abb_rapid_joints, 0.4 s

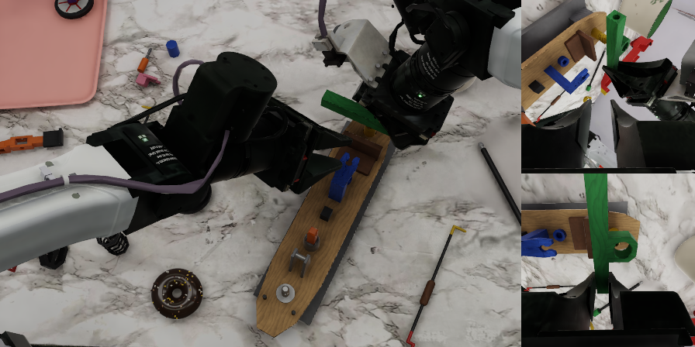R joints 27 103 82 -53 -11 -37, 327 -137 109, 14 28 -95, 90 -44 0, 16. L joints -47 89 54 -4 4 -102, 278 -45 160, 49 -61 -62, 58 -30 76, 26. Camera 1 -1 697, 41 6 -91, 4 -100 -5
T_ROB_R: MoveAbsJ [27.0,103.4,81.7,-53.2,-10.9,-37.4], vmax, fine, tool0;
T_ROB_R: g_MoveTo 15.8;
T_ROB_L: MoveAbsJ [-47.3,89.0,54.3,-3.9,4.2,-101.7], vmax, fine, tool0;
T_ROB_L: g_MoveTo 25.6;

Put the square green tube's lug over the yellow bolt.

T_ROB_R: MoveAbsJ [27.0,103.7,81.3,-54.3,-11.0,-37.3], vmax, fine, tool0;
T_ROB_R: g_MoveTo 0.1;
T_ROB_L: g_MoveTo 24.6;
